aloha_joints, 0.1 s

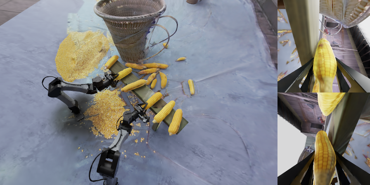R joints 39 107 69 39 34 81, 482 -87 268, 100 9 1, 3 -14 -99, 46. L joints -17 83 47 35 -22 -96, 451 274 276, 100 8 -2, 1 9 100, 51. Camera 189 -399 1102, 32 44 -84, 81 -58 0
[-0.305, 1.454, 0.827, 0.609, -0.384, -1.672, 0.52, 0.676, 1.873, 1.205, 0.684, 0.586, 1.415, 0.47]

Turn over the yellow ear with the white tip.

[-0.314, 1.431, 0.804, 0.632, -0.394, -1.681, 0.10, 0.679, 1.861, 1.224, 0.694, 0.583, 1.419, 0.01]
